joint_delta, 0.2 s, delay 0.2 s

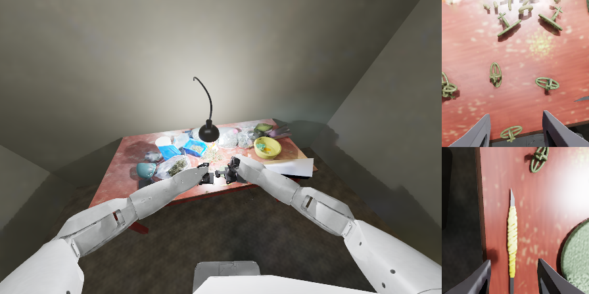R joints -42 -22 66 70 19 -28 68, 586 2 59, -4 24 -97, 99 17 0, 39. L joints 41 39 -72 -88 113 34 -58, 576 141 69, 25 -3 -97, 1 -100 3, 43. Torso joints -204. Base. Camera 158 58 839, 70 -2 -72, -2 -100 1

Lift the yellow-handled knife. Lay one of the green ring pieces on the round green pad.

R504508503483500511490499 L586496380562559431523499 B500500500
